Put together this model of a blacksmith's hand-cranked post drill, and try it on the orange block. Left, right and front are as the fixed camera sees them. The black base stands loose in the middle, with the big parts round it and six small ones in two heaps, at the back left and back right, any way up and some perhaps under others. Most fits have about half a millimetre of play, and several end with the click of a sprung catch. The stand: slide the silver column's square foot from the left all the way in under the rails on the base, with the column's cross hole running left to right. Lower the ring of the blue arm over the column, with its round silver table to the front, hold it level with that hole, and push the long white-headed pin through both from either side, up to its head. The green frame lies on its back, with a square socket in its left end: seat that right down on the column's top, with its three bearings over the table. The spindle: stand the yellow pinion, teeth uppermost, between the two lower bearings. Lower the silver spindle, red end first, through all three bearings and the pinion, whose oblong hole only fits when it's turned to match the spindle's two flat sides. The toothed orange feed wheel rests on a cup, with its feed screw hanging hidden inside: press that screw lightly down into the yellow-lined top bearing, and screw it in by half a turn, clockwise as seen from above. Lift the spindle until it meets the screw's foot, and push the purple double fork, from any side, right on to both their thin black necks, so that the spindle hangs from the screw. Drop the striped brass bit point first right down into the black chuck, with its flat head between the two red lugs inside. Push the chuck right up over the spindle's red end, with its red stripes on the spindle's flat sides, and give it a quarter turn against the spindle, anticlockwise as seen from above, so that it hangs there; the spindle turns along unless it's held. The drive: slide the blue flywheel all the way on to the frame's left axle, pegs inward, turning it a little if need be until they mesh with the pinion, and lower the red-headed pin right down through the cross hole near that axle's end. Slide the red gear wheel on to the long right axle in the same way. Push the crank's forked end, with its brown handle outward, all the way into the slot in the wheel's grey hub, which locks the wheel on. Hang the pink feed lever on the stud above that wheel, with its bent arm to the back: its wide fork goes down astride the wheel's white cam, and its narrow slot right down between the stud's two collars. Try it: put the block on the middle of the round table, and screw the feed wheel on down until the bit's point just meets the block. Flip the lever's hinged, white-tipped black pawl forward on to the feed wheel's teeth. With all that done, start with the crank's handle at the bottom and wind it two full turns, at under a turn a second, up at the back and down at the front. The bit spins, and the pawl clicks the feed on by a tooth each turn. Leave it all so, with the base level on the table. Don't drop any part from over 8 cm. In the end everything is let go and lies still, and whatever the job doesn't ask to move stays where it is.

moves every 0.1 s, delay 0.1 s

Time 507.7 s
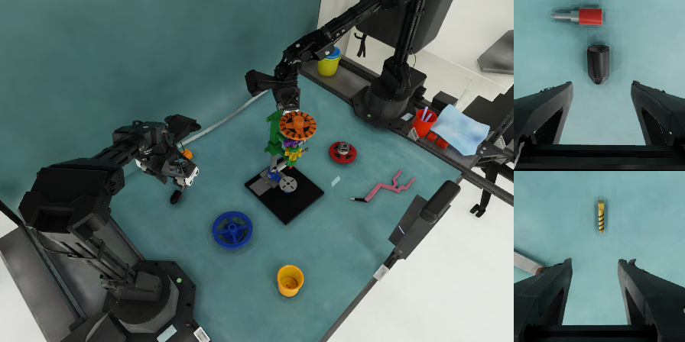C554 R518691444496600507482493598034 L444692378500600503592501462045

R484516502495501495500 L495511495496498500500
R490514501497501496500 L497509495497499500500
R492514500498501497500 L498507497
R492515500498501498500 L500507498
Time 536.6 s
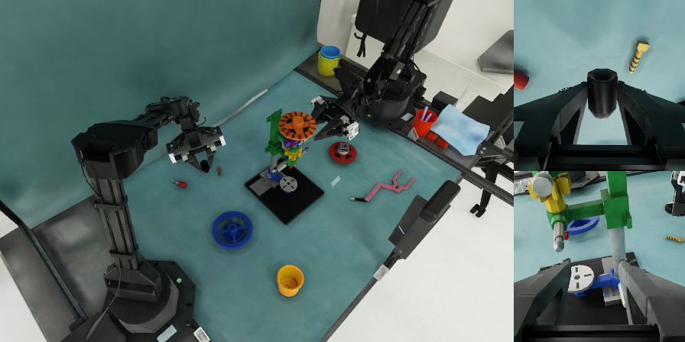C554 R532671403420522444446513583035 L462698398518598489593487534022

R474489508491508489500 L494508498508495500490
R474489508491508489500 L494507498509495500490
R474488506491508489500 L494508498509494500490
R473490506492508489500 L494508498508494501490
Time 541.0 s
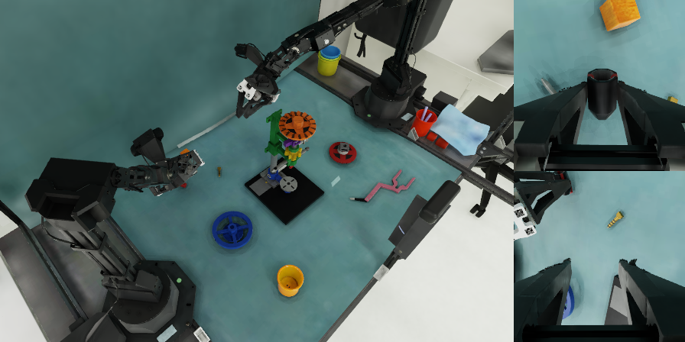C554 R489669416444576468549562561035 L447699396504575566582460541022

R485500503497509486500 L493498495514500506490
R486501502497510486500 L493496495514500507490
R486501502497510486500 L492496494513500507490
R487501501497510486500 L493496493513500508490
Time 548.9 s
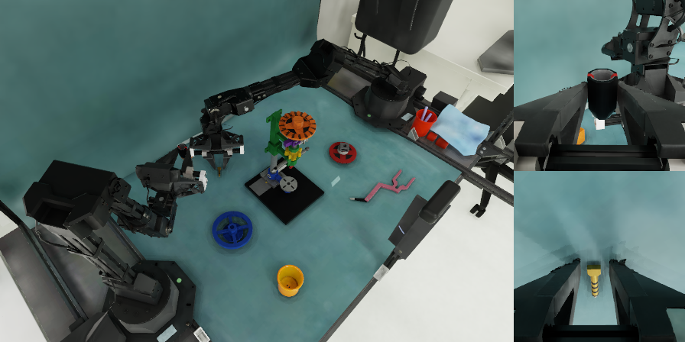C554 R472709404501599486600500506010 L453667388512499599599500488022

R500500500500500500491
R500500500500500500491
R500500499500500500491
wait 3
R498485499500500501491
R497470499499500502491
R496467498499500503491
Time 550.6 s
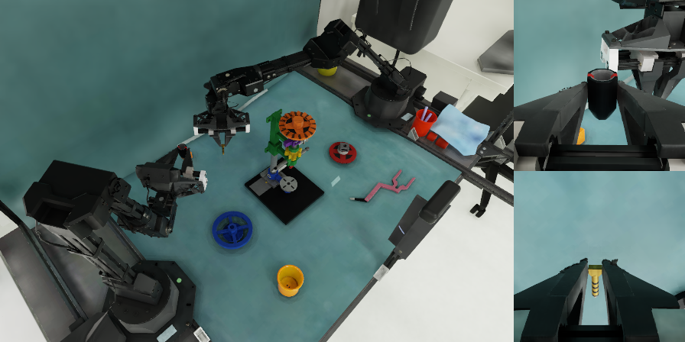C554 R475691415494600503599505511009 L453667388512499599599500488022

R509469517510496507492
R508470517509495507492
R508471516509495507492
R508472515509495507492
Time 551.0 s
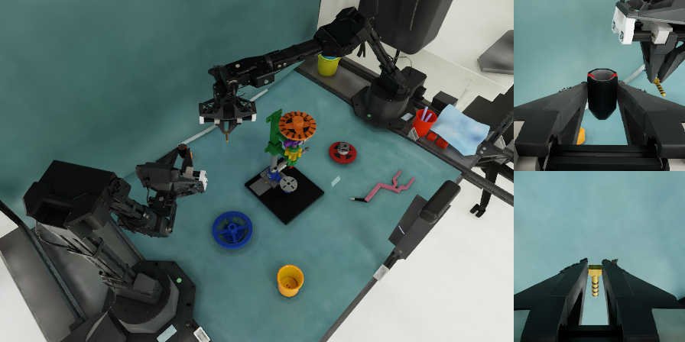C554 R478684420488598514598510516009 L453667388512499599599500488022

R508473513509495507492
R508475513509495507492
R508476512510494507492
R507477513510494507492
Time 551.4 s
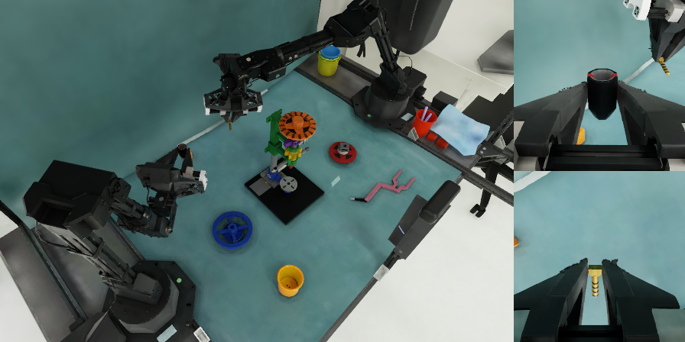C554 R481678425480595524596514522009 L453667388512499599599500488022

R507478511509494507492
R507478512509495507492
R506479510509495507492
R506479510509495507492
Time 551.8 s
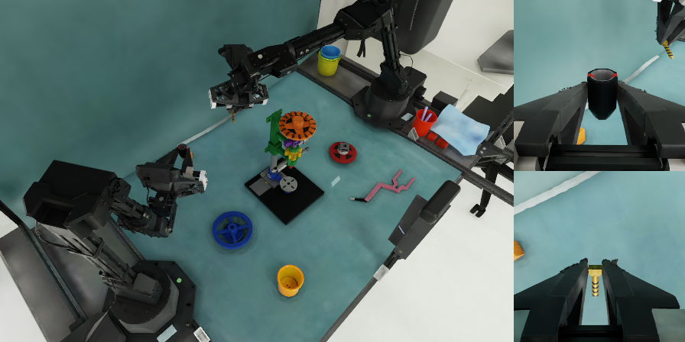C554 R482673429472590533594518530009 L453667388512499599599500488022

R506480509509495507492
R506481509509495507492
R506482508509494507492 L501505492498502500490
R506483508510494506492 L502511485495503500490
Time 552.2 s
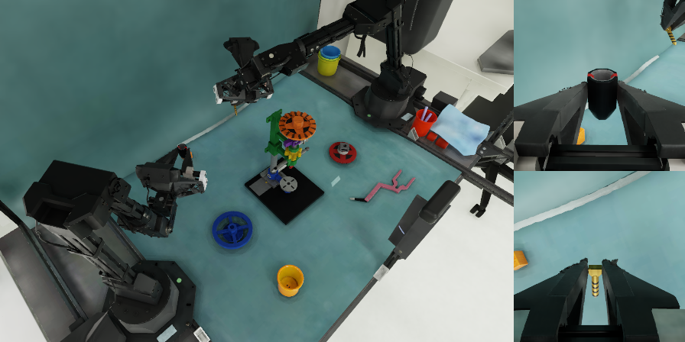C554 R484669431464584540590520538009 L453667388513499599599500487022

R505483507510494506492 L506518483492506500490
R505484507509494507492 L511521485490508500490
R505484507509494507492 L517518496491510500490
R505484507510494507492 L523515504493511500490
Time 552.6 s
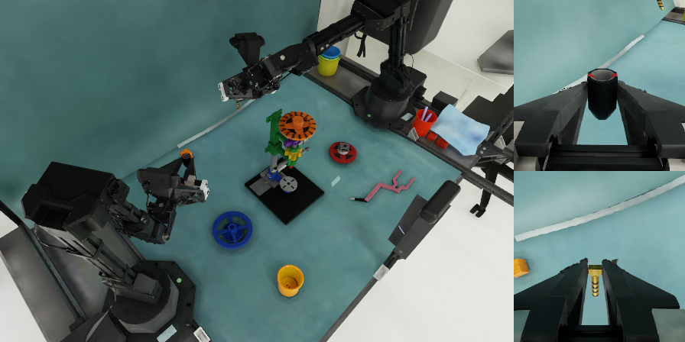C554 R486665433456577546586521546009 L457673384522509597598497478022

R505485506511493507492 L527510516495511499490
R505484505511492507492 L530507524497511499490
R504488504508494505492 L523504520498508500490
R504487504510493506492 L523502521499508500490
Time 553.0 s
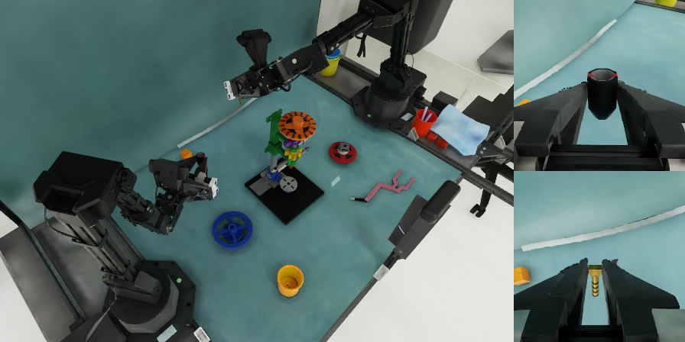C554 R487661434448569550581521555009 L465676390533513594595495468022

R505485505513491508492 L525501525500508499490
R506484503515488510492 L527499530502508499490
R505483501516487510492 L527498532502508499490
R504484501516487510492 L527495534503508500490
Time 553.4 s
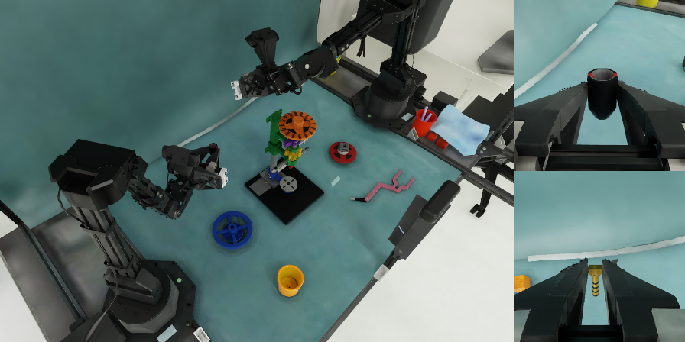C554 R488657436436555553572518567009 L473677400541512591591494460022

R504487501516487509492 L525494535504507500490
R503491500512491507492 L519495525503505500490
R502492498512490507492 L519494525504505499490
R502492498513489508492 L521492529504505499490
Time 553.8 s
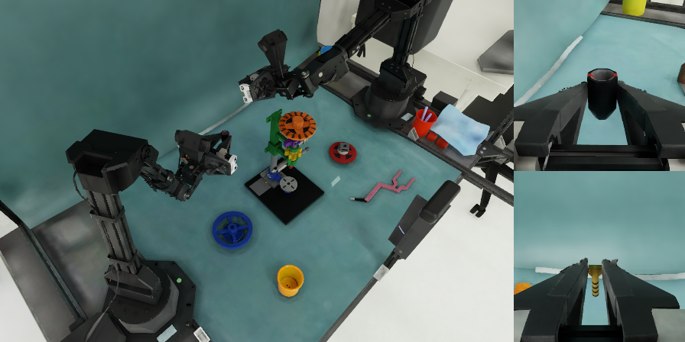C554 R489654435425541552561513578009 L479676411546510588589496454022

R502493498510490506492 L517493524504504499490
R501495496511489507492 L518491525504504499490
R501496495512488507492 L518490526505504499490
R501497495510490506492 L516491520504503499490
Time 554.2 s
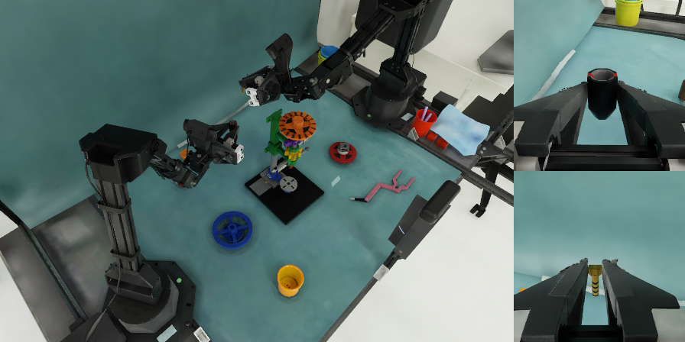C554 R489653434417530547551508585009 L484676419550506587587497451022

R501501494509491505492 L513491518504503499490
R500505494509491505492 L513491516504503499490
R500508494508492504492 L513491516504503499490
R500509495506494502492 L509491512503502499490
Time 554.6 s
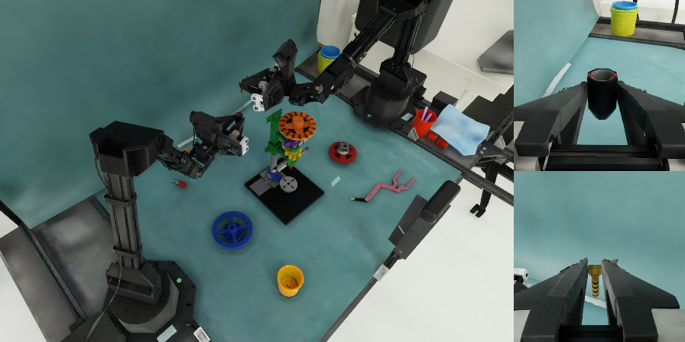C554 R488652432410519539541503591009 L488675426552503585585498448022

R500512498505496501492 L508491509503501500490
R501514498504497500492 L506491508503501500490
R501516500504498499492 L505490508503500499490
R501515500503498499492 L505490507503501499490
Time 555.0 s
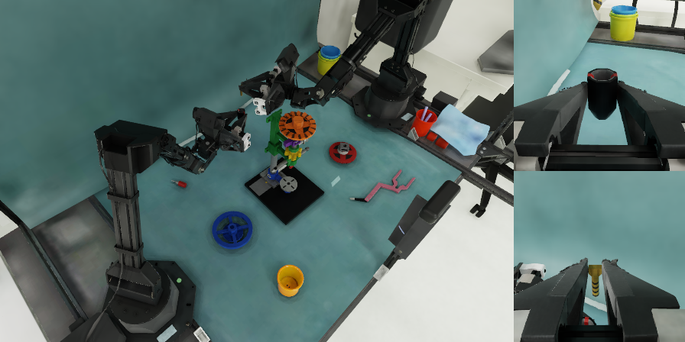C554 R488654431409517537538501593009 L489674429553502585585498447022

R500516500503499500492 L504490507503501499490
R501516500503499500492 L504490507503501500490
R501513500503499499492 L503491505
R501509501 L502491503
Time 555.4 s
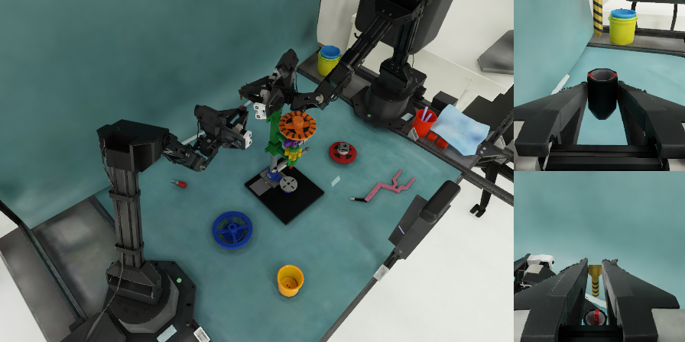C554 R488657431408516536536500593009 L490674431554501584584500446022

R501507501 L501492502
R501508501 L501491502
R501508501 L501492502
R501508502 L501494501
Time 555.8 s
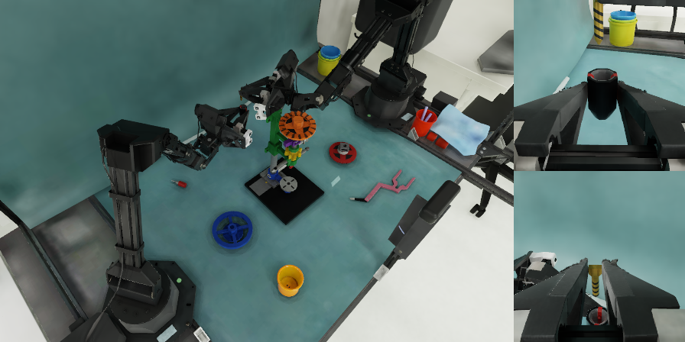C554 R488658431408516535536500593009 L490673431554500584584500446022

R501505501 L501493500
R501503501 L500495500
L501496500
L501496500
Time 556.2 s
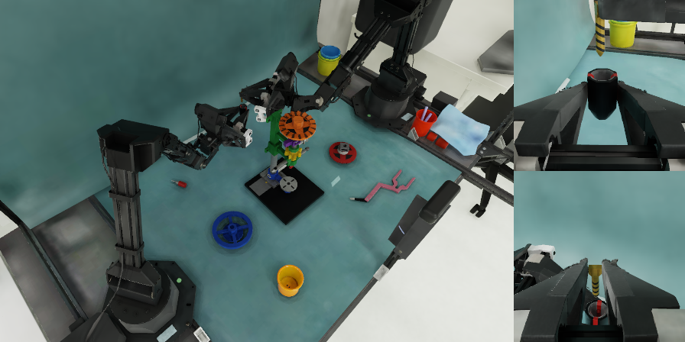C554 R488659431408516535536498593009 L490673431554500584584500446022

L501497500
hold
hold
hold
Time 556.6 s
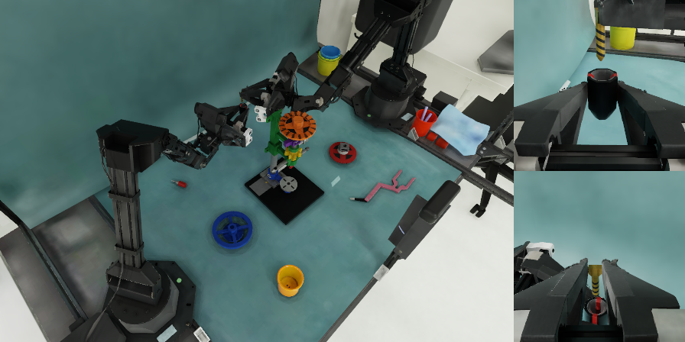C554 R488659431408516536536498593009 L490672432553499585585500447022

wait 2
R500502500
R502505501499500501492
R502507502
R502505501
R501502500
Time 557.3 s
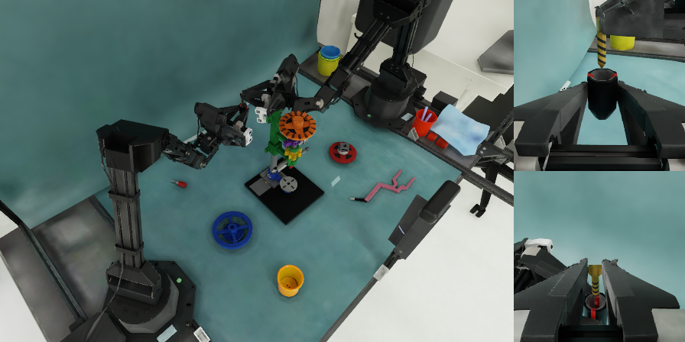C554 R489661431408515535536500593009 L490672432553499585585500447022

hold
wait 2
R500503500
R500506501
R500506500
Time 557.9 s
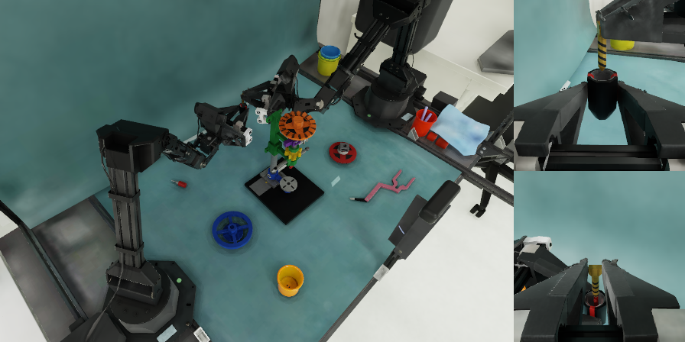C554 R489662431408515535536500593009 L490672432553499585585500447022

R500506500
R499507500
R500506500
R500506500
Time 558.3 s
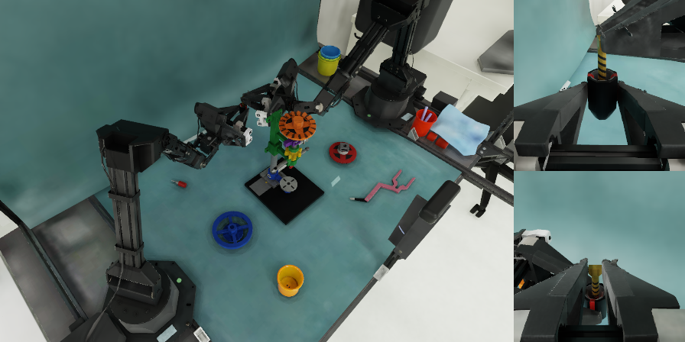C554 R489664431408515535536500593009 L490672432553499585585500447022

R500507500
R500506501
R500504500
hold
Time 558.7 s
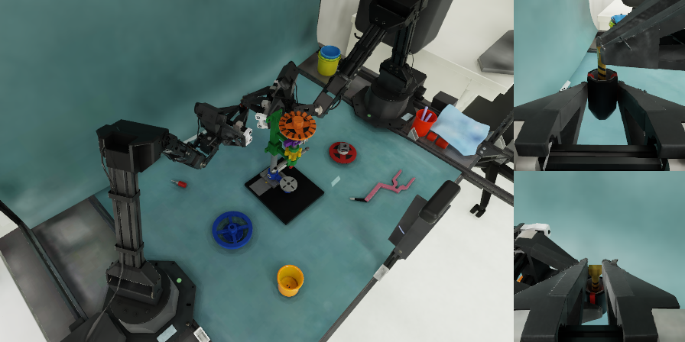C554 R489666431408515535536499593009 L490672432553499585585500447022

hold
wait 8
R500500500500500500514
R500500501500500500513 L500500500
R500500500500500500510
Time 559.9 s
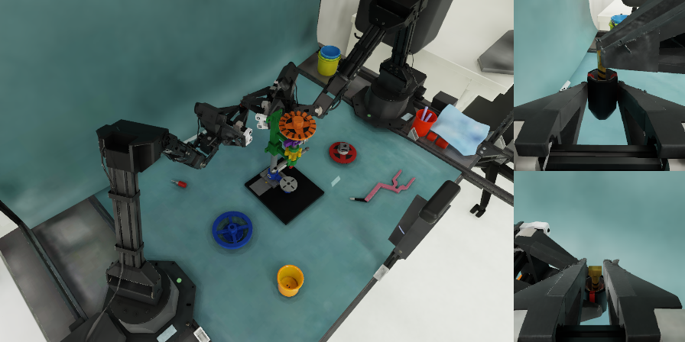C554 R489666431408515535536499593020 L490672432553499585585500447022

hold
R511494496
R522488493
R522488492499498497500
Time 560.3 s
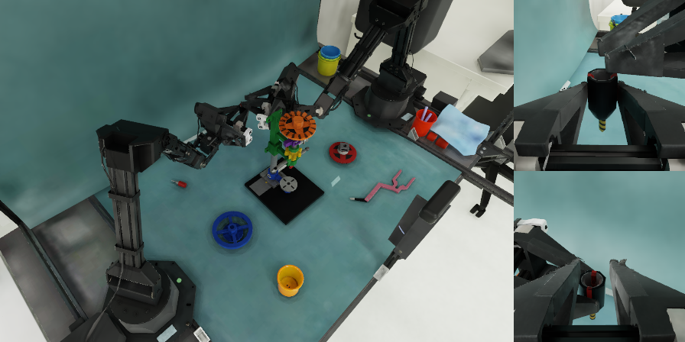C554 R492666431408516536536499593021 L490672432553499585585500447022

R517490494498497493500
R507497504497496488500 L503501488500501500490
R502501510497496486500 L506504477501503500490
R499503513496494484500 L507506468501504500490
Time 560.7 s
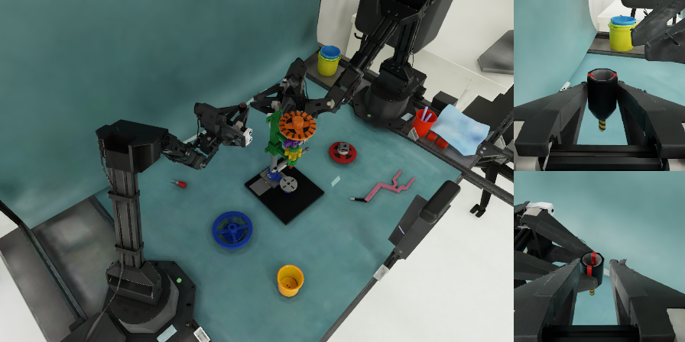C554 R496665429409526532532496595021 L490672430554498584584500446022

R499503513495492483500 L507509465500504501490
R502502509494489484534 L506510461499504501490
R503502507493488485534 L505511459499504501490
R505502505492486487520 L506512457500505501490
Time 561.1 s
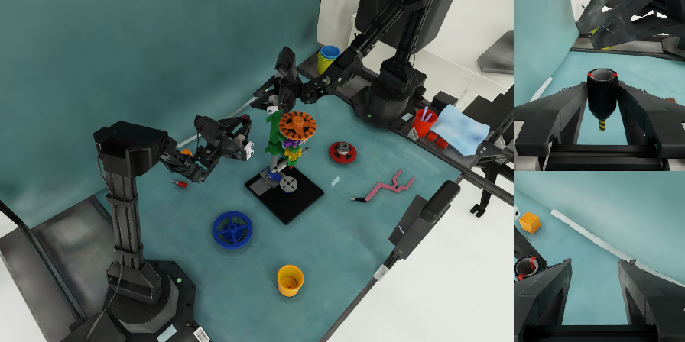C554 R497668434415549518518494598051 L493673417559497581581501441022

R506501503491484489500 L507513456500505501490
R508500500490483492500 L507513455499505501490
R510499498489482494500 L508513455499506500490
R513499495488482498500 L507516456498506501490
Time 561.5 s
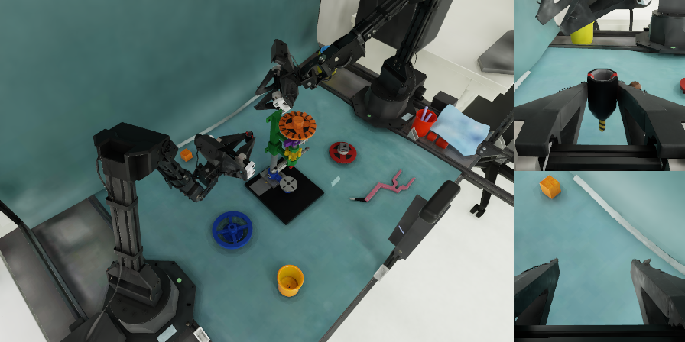C554 R500670435420560496496501600054 L496675403564495577577501436022

R514498494487483501500 L507518456497506502490
R509497494492488501500 L505517469496504502490
R511496492493488504500 L506515469497504502490
R516497489491486506500 L506517465497505502490
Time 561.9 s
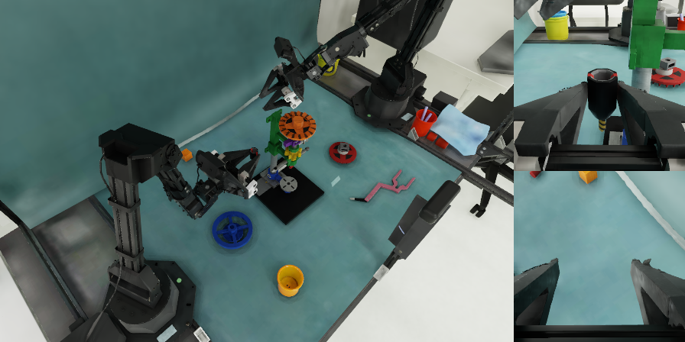C554 R504671433423559477479510597054 L498677392568495573573501432022

R522497484489485510500 L512517460497507502490
R524495480486488512500 L516520459497509503490
R526494478486491514500 L521519466497509503490
R528495477488492515500 L523517473498508503490
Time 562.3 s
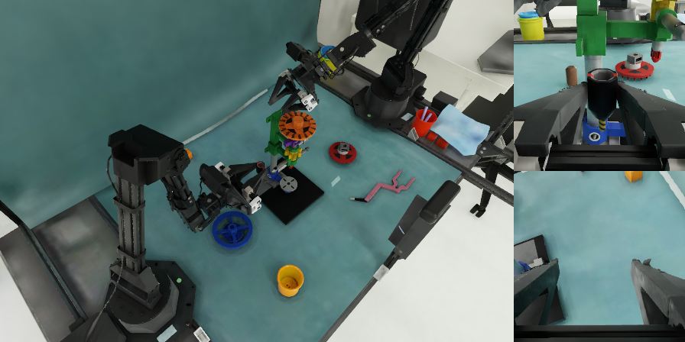C554 R513672427423547457459515590054 L504678380575494566566502425022

R530497473491492514500 L523516484498506503490
R530498472494493514500 L523516492497505503490
R523499478496495510500 L517515498497503503490
R522500478497496509500 L514514501497502503490
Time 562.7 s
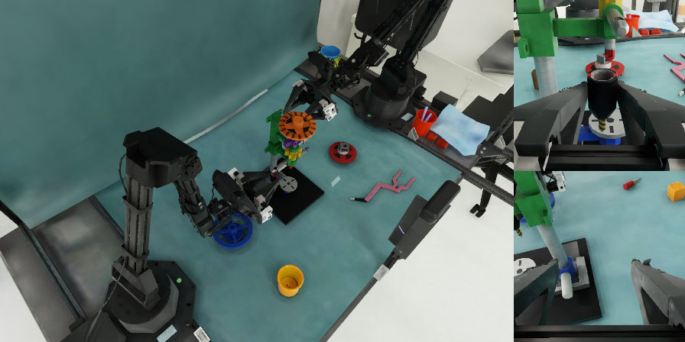C554 R524672417422532446447513584054 L513680377579494561561503421022

R524501477499496510500 L512513504497501502490
R525502475500495509500 L511513504497500502490
R522500476500496508500 L509513504496500503490
R517501481500498507500 L508512504496500503490
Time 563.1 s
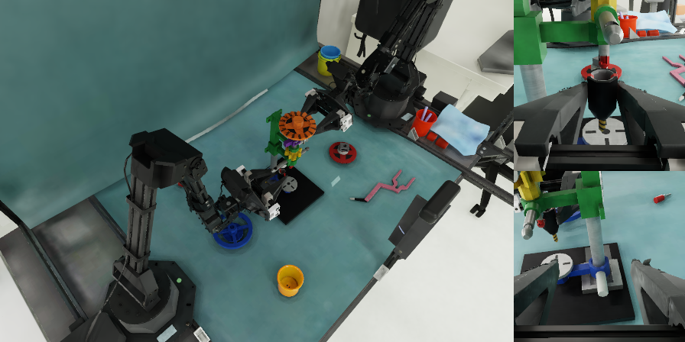C554 R532673409423525441441507580054 L517680379579494561561503421022

R515501483501498506500 L507512503497500502490
R511501487501499505500 L506511501498500502490
R508501491501499504500 L505511500497500502490
R506500492501499503500 L504512501497501502490
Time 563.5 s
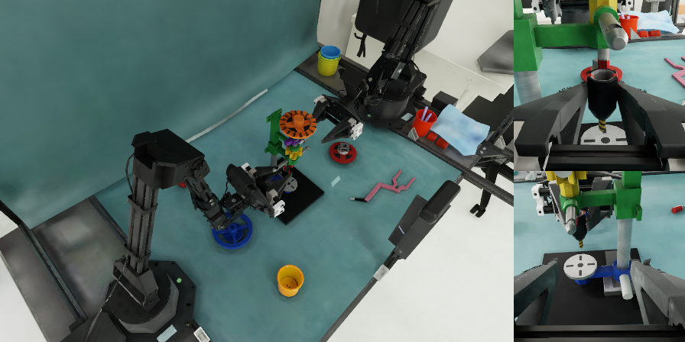C554 R537673403424520438437502578054 L519680381579495561561503421022

R504500493500500503500 L504513501497501503490
R503500493500500503500 L504512502498501503490
R503499493500499504500 L504512502498500503490
R502498493501499504500 L504512503498500502490
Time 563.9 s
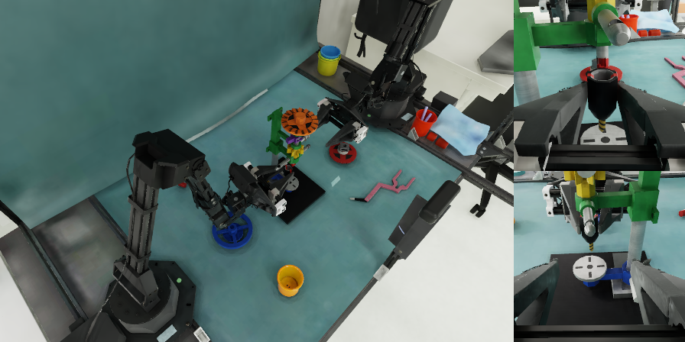C554 R539673400425519437436500577054 L520680382579495561561503421022

R503499493501499503500 L504511503498500502490
R501498495 L504509502
R499498497 L502509501
R497497498 L501509499
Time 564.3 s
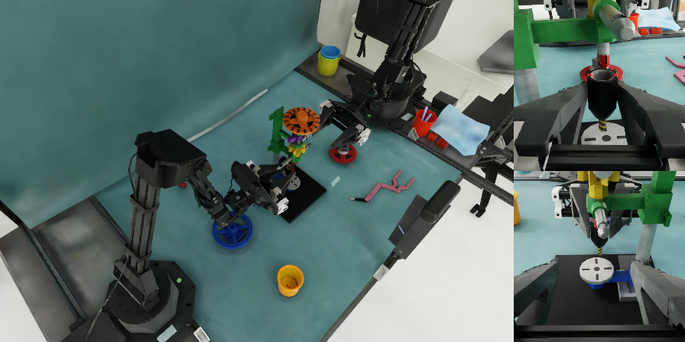C554 R541673399425519436435498576054 L521681383579496561561503421022

R498497498 L501509499
R498497498 L501509499
R497497498 L501510499
R498497498 L501509499
R498497498 L500510499
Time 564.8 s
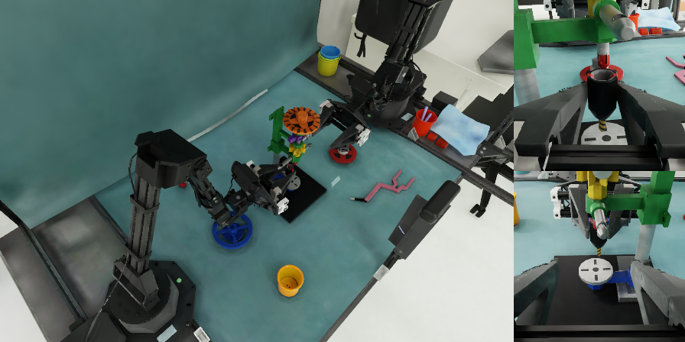C554 R540673399425518437435498576054 L521681383579496561561503421022

R499498498 L501508499
L501509499
L501508499
L501508499
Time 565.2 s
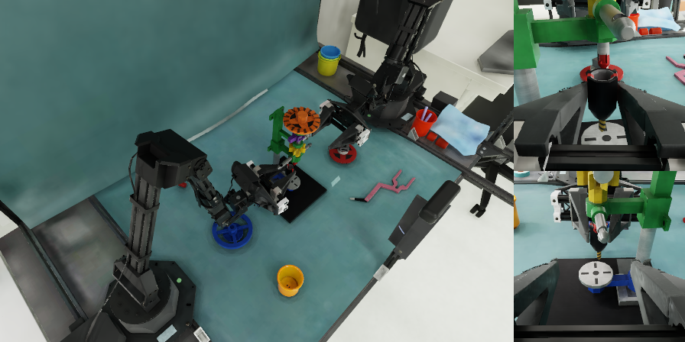C554 R540673398425518437435498576054 L521681383579496561561503421022

L501508499
L501508499
L503508500498499501490
L505508502497498500490
L507507504497497500490
L505507503497498500490
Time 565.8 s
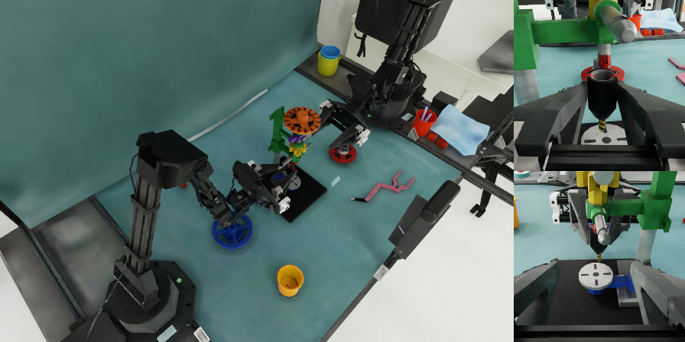C554 R540673398425517437435498576054 L523681384578496562562502422022

L505506503497498501490
L506504503497498501490
L505505502498498501490
L502505499
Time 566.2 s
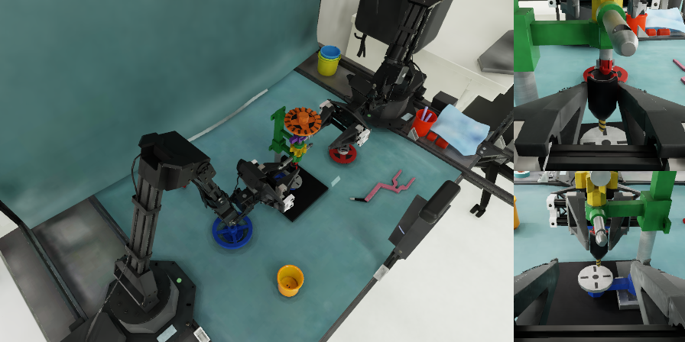C554 R540673398425517437435498576054 L525681386576497564564500423022

L500505498
L499505499
L499505498
L499505498
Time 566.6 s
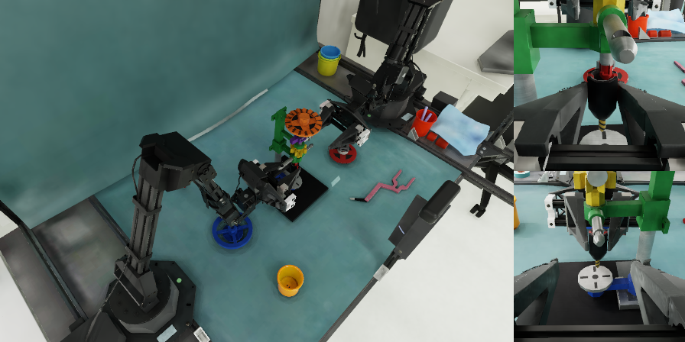C554 R540673398425517437435498576054 L525681385576497565565500424022

L499505498
L499505498
L499505498
L499504499
L499504499
L499504499
L499503499
L499502499
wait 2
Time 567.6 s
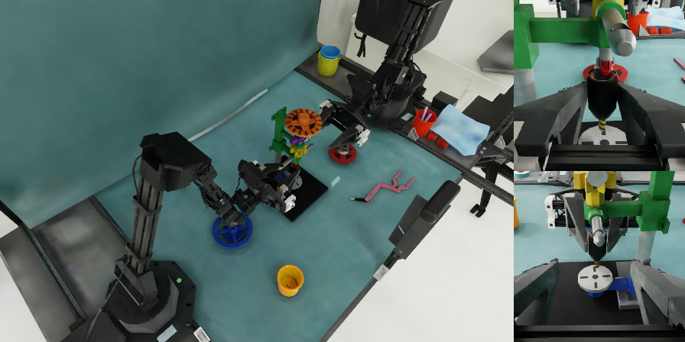C554 R540673398425517437435498576054 L524682385576498565565500424022

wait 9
L500503502501501501490
L500506503502501502490
L500504503502501502490
L500498504
L502493503501500499490
